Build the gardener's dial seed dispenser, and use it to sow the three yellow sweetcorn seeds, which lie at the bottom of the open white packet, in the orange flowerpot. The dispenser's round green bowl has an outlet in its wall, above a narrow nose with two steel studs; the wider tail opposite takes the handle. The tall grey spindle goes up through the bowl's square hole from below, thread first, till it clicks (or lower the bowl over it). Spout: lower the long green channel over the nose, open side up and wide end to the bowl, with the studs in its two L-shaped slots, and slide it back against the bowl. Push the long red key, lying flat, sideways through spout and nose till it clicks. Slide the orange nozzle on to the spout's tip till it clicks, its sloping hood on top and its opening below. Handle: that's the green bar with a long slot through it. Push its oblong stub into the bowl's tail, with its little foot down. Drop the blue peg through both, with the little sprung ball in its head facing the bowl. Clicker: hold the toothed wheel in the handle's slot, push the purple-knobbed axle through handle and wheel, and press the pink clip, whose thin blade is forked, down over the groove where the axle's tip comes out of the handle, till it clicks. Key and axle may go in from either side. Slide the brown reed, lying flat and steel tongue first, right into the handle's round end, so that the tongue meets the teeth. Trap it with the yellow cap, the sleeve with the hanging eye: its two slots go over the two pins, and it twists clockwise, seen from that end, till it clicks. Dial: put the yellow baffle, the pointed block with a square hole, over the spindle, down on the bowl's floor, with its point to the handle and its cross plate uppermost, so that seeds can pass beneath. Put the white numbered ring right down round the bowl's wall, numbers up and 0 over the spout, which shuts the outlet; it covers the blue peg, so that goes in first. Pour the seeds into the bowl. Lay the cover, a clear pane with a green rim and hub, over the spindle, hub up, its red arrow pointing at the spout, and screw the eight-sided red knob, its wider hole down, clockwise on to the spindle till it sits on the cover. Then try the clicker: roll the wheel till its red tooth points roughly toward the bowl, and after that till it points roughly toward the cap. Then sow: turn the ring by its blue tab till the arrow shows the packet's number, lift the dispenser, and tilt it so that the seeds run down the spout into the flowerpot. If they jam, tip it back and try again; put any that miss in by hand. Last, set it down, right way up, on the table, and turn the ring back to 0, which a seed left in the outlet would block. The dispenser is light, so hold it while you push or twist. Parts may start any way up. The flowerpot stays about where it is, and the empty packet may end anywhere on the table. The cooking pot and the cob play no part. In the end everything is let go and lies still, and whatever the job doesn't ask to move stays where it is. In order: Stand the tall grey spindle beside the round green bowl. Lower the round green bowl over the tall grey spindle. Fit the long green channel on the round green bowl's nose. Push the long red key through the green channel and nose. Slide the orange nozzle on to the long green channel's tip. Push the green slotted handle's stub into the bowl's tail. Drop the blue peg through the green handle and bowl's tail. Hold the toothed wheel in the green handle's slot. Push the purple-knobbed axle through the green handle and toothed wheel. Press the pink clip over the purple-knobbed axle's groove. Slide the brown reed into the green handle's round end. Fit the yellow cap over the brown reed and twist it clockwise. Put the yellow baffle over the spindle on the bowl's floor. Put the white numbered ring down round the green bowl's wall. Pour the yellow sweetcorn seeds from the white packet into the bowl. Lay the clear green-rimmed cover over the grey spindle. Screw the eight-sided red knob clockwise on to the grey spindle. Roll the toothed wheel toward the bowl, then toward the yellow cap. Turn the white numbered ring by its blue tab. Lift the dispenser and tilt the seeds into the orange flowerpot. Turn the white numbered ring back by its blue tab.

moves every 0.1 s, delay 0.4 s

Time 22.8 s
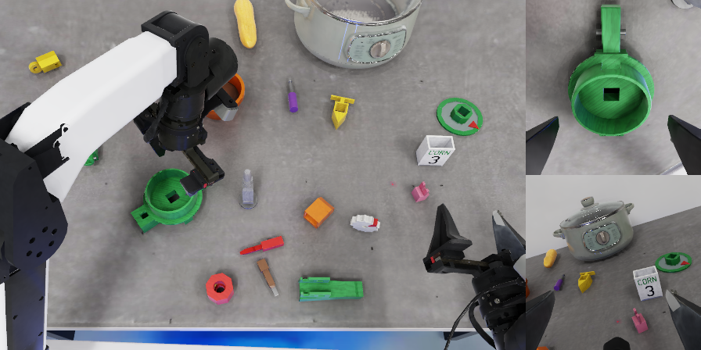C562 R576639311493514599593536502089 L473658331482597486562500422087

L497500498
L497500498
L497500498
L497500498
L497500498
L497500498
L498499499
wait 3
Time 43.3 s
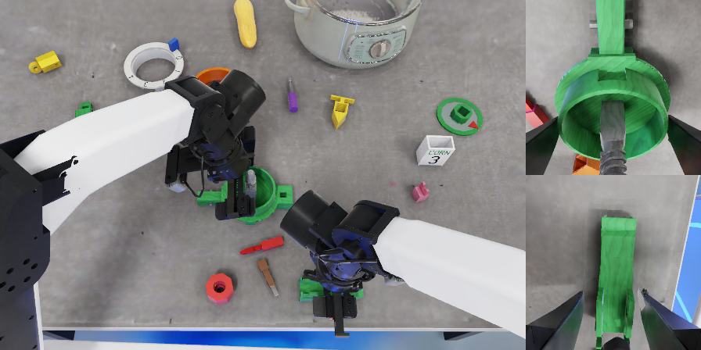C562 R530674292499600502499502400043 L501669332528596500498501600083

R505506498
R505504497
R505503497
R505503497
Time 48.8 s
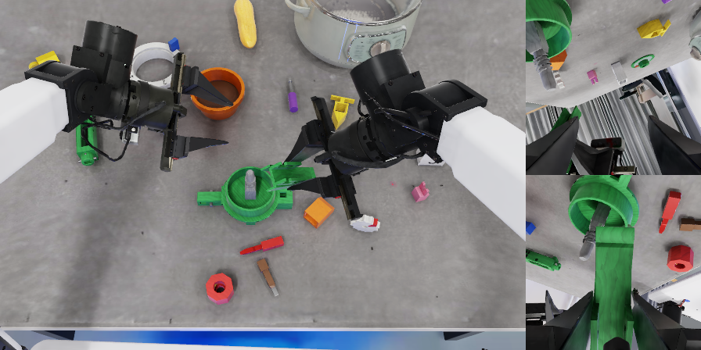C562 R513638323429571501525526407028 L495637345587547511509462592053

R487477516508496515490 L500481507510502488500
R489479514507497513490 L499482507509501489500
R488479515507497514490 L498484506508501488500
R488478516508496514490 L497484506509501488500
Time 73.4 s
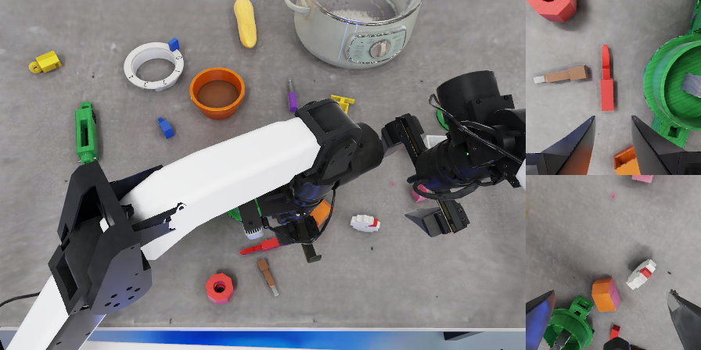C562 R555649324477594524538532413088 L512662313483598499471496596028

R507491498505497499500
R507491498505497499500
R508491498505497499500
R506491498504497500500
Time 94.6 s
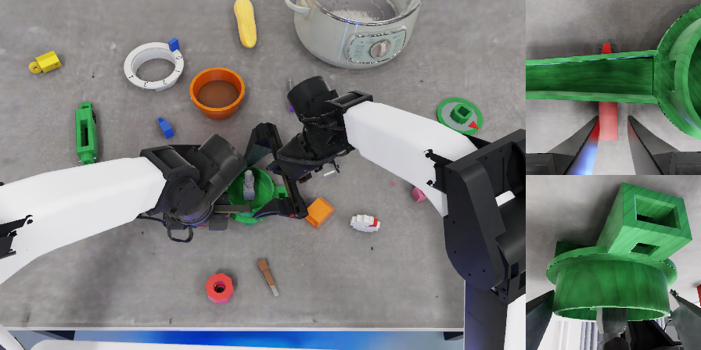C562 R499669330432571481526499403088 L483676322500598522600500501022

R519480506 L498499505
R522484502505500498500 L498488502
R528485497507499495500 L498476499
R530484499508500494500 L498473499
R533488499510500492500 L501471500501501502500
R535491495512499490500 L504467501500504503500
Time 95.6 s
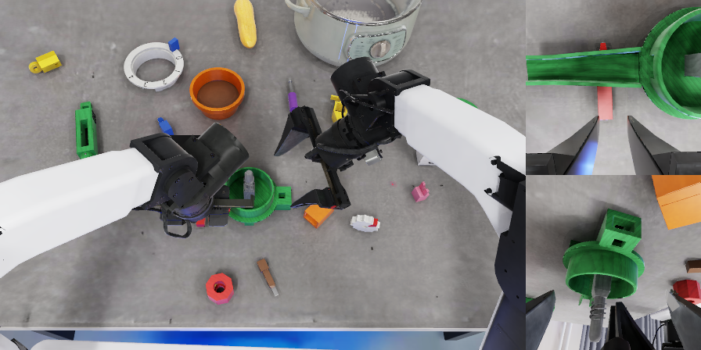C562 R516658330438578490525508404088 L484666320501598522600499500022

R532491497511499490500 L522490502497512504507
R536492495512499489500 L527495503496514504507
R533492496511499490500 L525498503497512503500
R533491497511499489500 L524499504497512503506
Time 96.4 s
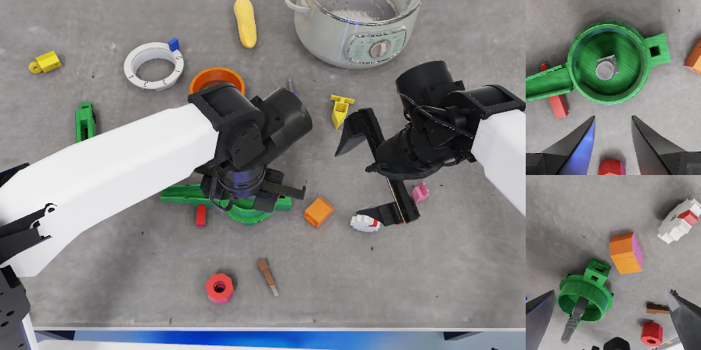C562 R539651325458590511531526409088 L502654321501599514596503473030

R533490497510499488500 L525502504497512502500
R533491497510498487500 L524506502496513502506
R533491496510498487500 L524508504497513502506
R533490496509499488500 L523510504497513502500
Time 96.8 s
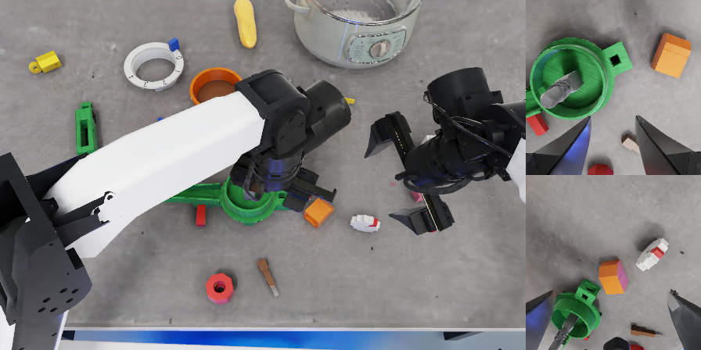C562 R551648323469593522536533413088 L514654321501600509591503458036

R527492497507499490500 L515513503498510502500
R521494498506499492500 L507515502498507502500
R517495499505499493500 L505514503499505501500
R515494500505499494500 L505512504499504500500
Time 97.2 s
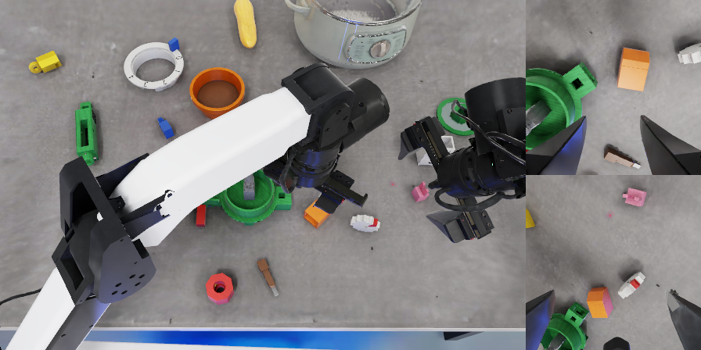C562 R562645321482593532542537417088 L525656322502600505583501444043

R513495501504499495500 L505510505500503500500
R511495501504499495500 L504509505500503500500
R510496501504500495500 L503509504
R510495501504500496500 L503508504500503500500
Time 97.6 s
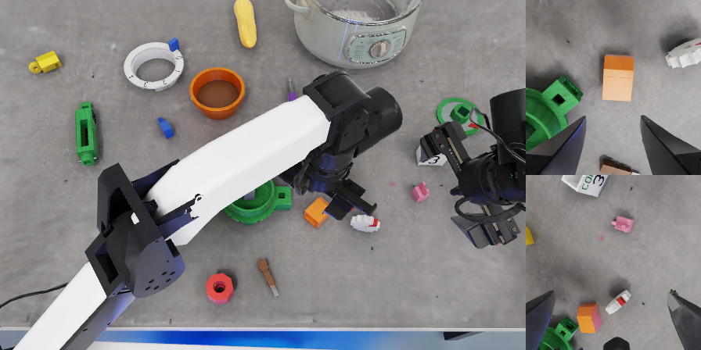C562 R569643320489592537546538420088 L529661321500600501577500437043

R510495502504500496500 L504508504501503500500
R508495502503500497500 L503507504
R506496502503500497500 L502505504
R504497502502500498500 L500503505
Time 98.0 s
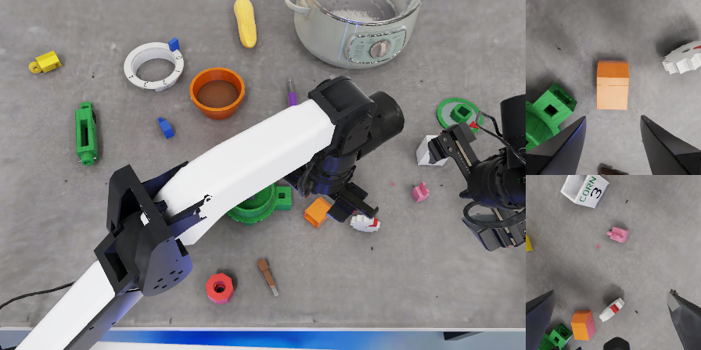C562 R572643319493592540548538421088 L530664321501600500576499435043

R503497502 L499502505
R503497502 L499502505
R503496502 L499502505
R503496502 L499502505
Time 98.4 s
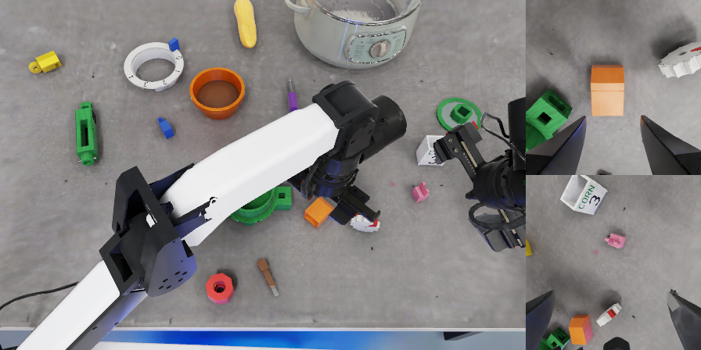C562 R574642319495591541549538421088 L531665321501600499574499433043

R503496502 L499502504
R502497502 L499502504
R502496502 L498502504
R502497502 L498502504
R502497502 L499501504
R502497502 L499500505
R502497502 L499500505
R502497502 L499501504
R501498502 L499501504
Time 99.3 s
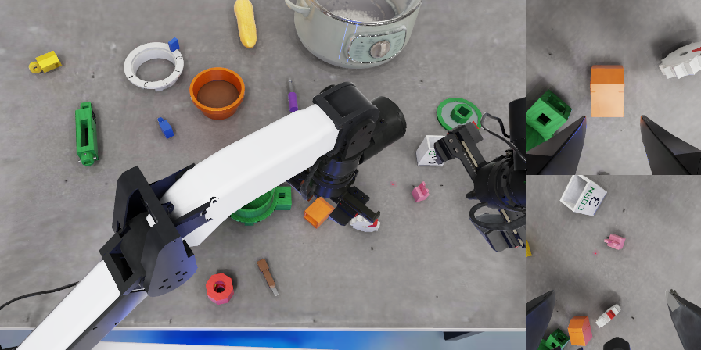C562 R574642319495591541549538422088 L531666321501600499574499433043

R500498501 L498501504
R500499501 L498502504
L498502504
L499501505
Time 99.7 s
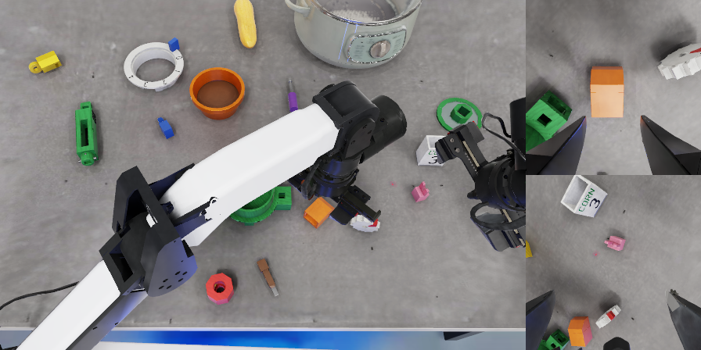C562 R574642319496591541549538422088 L532665321501600500574499433043

L499500505
L498501504
L498502504
L498502504
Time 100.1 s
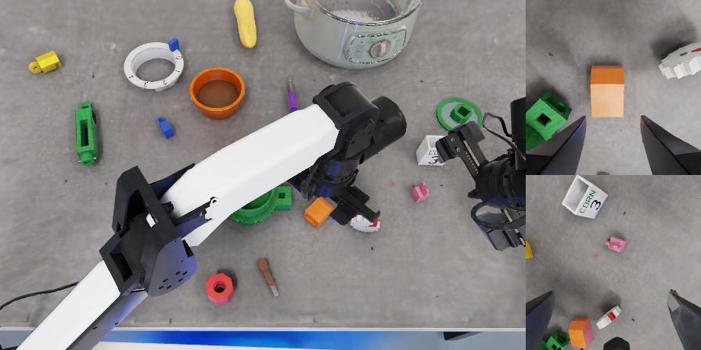C562 R575642320496591542549538422088 L531666321501600499574499433043

L498501504
L498501504
L499501505
L499500505
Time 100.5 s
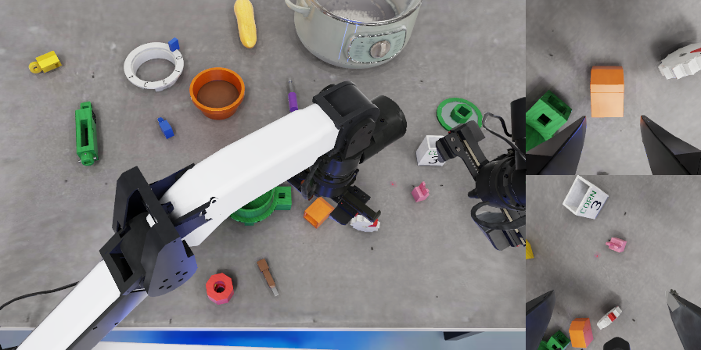C562 R575641320496591542549538422088 L532666321501600499574499433043

L499501505
L498502504
L498502504
L498512504
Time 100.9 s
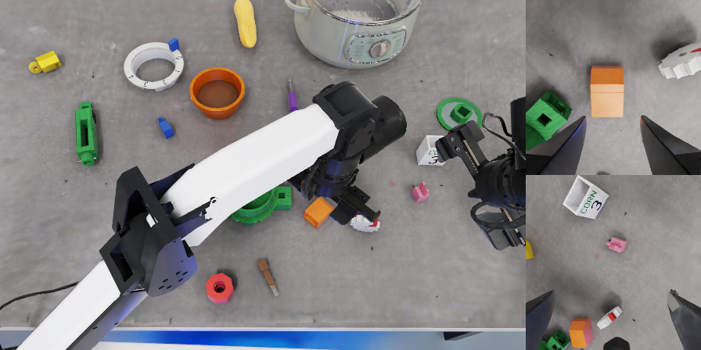C562 R575641320496591542550538422088 L532665321501600499574499433043

L498519504500501501500
L499518506
L500515506
L499514506
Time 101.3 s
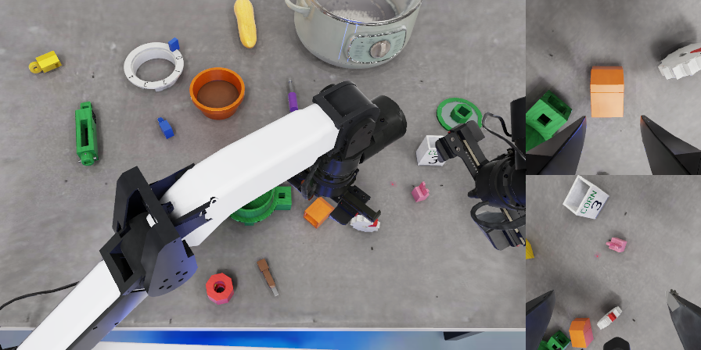C562 R575641320496591542550538422088 L531666321501600499574499433043

L499512506
L499509507
L499505507
L499505506
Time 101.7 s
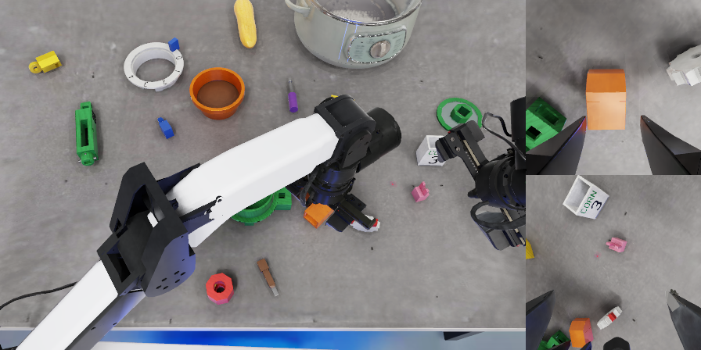C562 R575641320496591542550538422088 L531673321500600498574499432043

L499507505
L498508505
L499507506
L499504506
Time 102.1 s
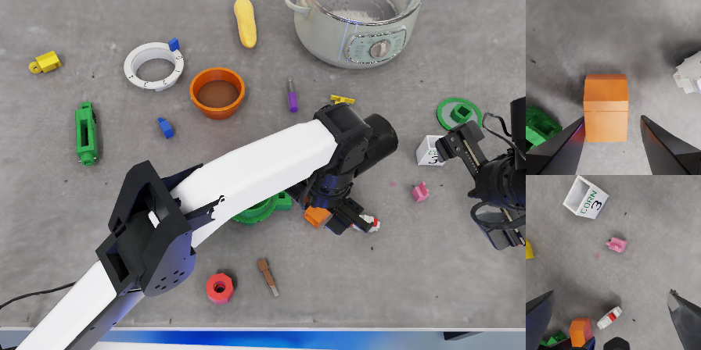C562 R575641320496591542550538422088 L531676321500600498573499432043

L498502506
L498502505
L498501505
L498500505
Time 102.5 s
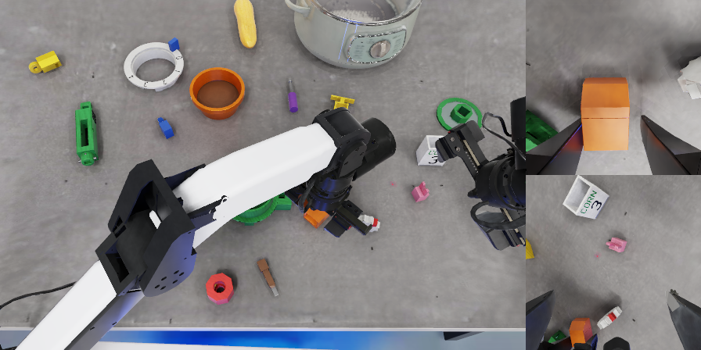C562 R575641320496591542550538422088 L531678321500600498573499432043

L498501506
L498500505
L498500505
L498500505
L498501505
L498501505
L498500505
L498500504
L498500504
L499500504
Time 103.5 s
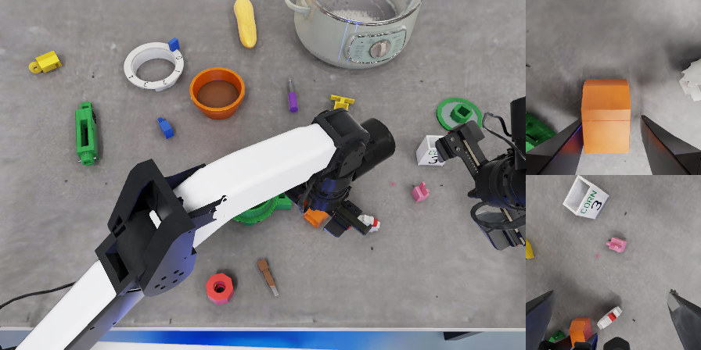C562 R575641320496591542550538422088 L531678321500600498574499432043

L499500504
L499500504
L498501504
L498501504
L499501503
L499501503
L499501503
L499501502
L499501502
L499501502
L499501502
L499501502
L499501502
L499501502
L499501503501500501460
L499501502501500501460
L499501502501500501470
L499501502501500501470
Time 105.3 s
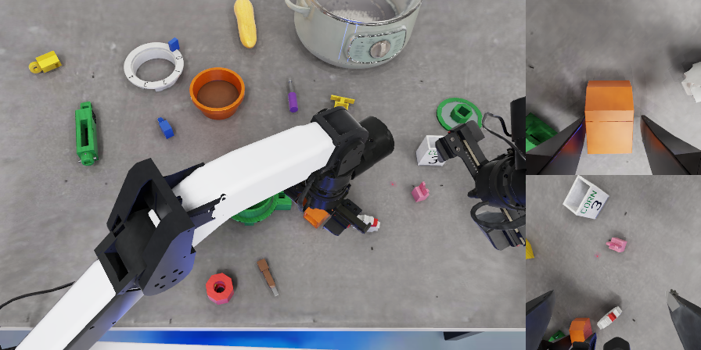C562 R575641320496591542550538422088 L531678322501600499574499432043

L499501502501500501470
L499501501
hold
L499501501
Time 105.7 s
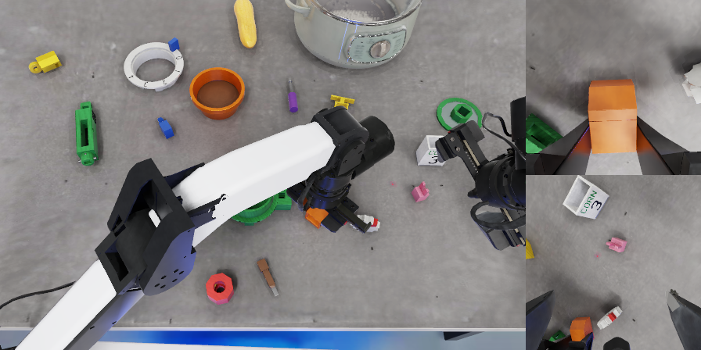C562 R575641320496591542550538422088 L531678322500600499574499432031

L499501501
L499501501
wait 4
L499486500
L499471500500499500490
L499474498
R487504502497500505500 L496474497499496499490
R474508504494500509500 L494470497500492499490
R470509503493501511500 L495465498501491497490
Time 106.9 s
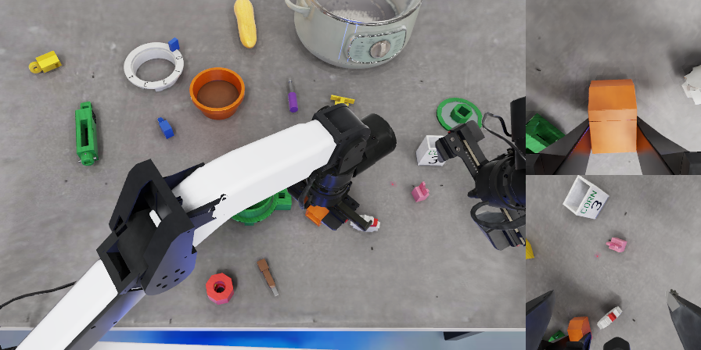C562 R575641320496591542550538422088 L531675323500600501574500432031

R469509503492502512500 L493463499502488496490
R466509504491502513500 L490463500502485495490
R469509503492501512500 L490467501502486495490
R468509503491502512500 L487473502501485495490
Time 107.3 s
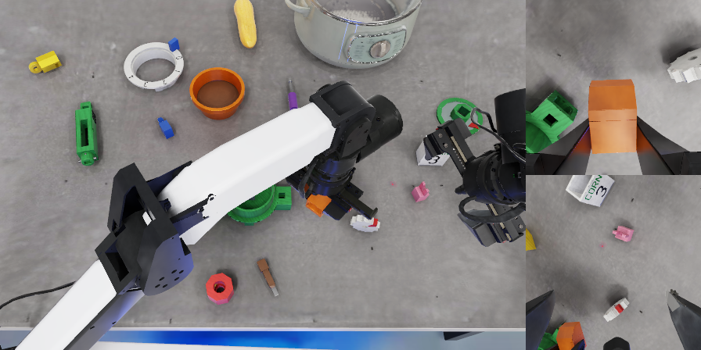C562 R569643321490592538548538421088 L530664323501600501577500436031

R465509505490502513500 L484479502500483497490
R470509503492501511500 L487483502500485497490
R470509503491501511500 L486487502499485498490
R465509504490502512500 L482490502498483499490
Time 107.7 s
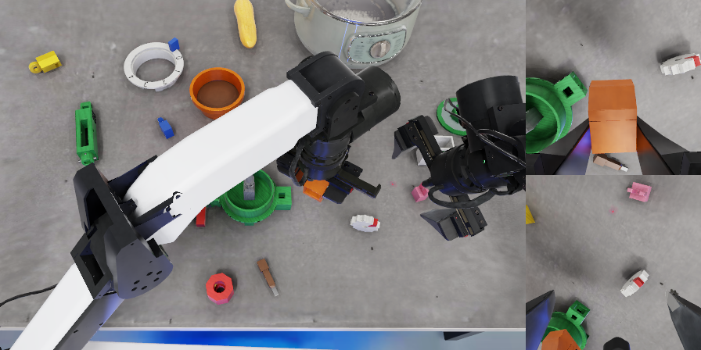C562 R558647323478593529541536416088 L527651323506600505586497448031

R469508503490501511500 L484492502498485500490
R469507502490501511500 L483494502498484500490
R466509503489501511500 L480496501498483500490
R470509502490501510500 L482496502498485500490
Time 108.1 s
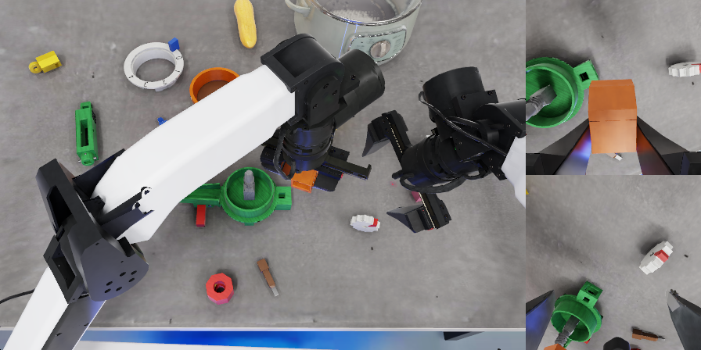C562 R547650325466592520535532412088 L522646324507600506594495465031

R470508502489502510500 L483496503499485500490
R466509503488501511500 L481499502497483501490
R470509502489501509500 L483499502498485501490
R470508502488501509500 L482499502498485501490
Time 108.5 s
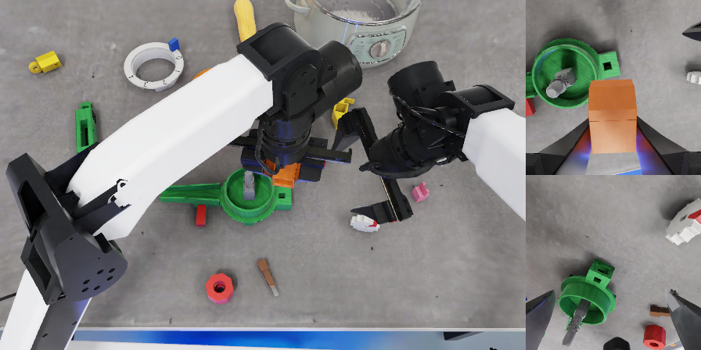C562 R535654327455589509531525408088 L515644325505600505599496484031

R466508503487501510500 L480499501498484501490
R470509500488500509500 L481498502498485501490
R470509500487500509500 L481498502499485501490
R467509502486500510500 L480499501498483501490
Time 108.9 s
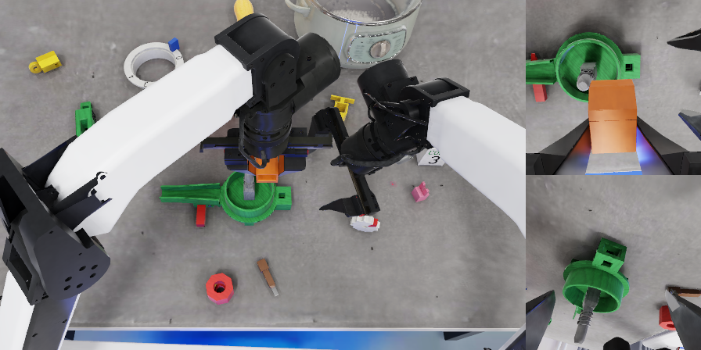C562 R524657329445584500527517405088 L509644326503600503600497502031

R471508500487500509500 L482498502499485501490
R485504498492500505500 L480498502499483500490
R495500498496501502500 L476499501500481500490
R499500498497501501500 L472498503500478500490
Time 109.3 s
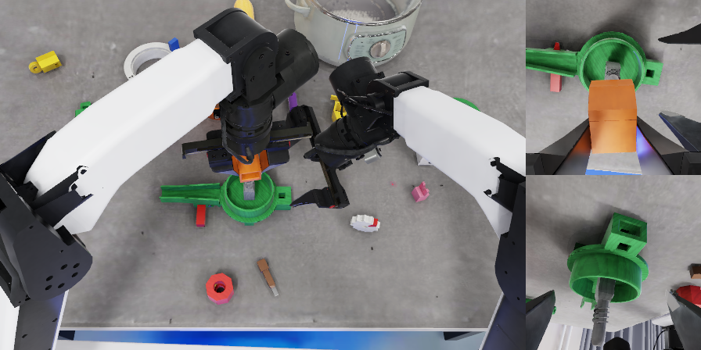C562 R512660332436576489526508404088 L502644327501600501598499520031

R499501497497500501500 L473498503501477499490
R499501496 L473499503501477499490
R500501496 L473499503501477499490
R500502496 L473499503501477499490
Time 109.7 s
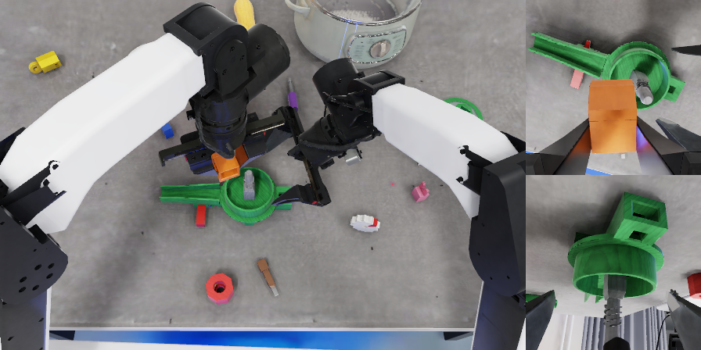C562 R507661333432572484525502403088 L494644328499600500593501537031

R500502496 L473499503501477499490
R500502496 L473499503500477500490
R500502496 L473500502500477500490
R500502496 L473503501500477500490
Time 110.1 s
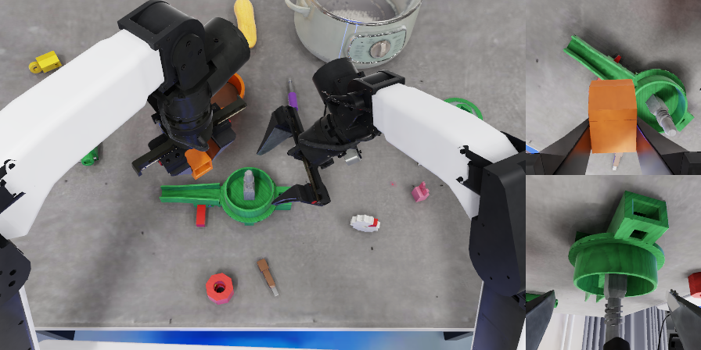C562 R507661333432572485525502403088 L482644329499600501577500564031

R500502497 L474505502501477499490
R500501499 L476512502501477499490
L478517502501477499490
L483525502501479499490
